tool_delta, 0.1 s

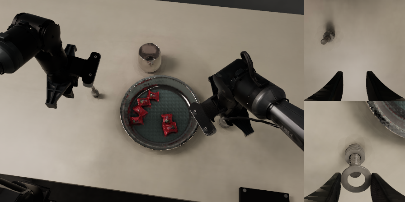R 196 640 264, 21 97 11, -43 -1 90, 35. L -208 609 317, 0 100 -1, -17 -1 -99, 27. Camera 741, 0 91 42, 100 0 0

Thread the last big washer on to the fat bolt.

R501499507501500499494 L500500500500500500499
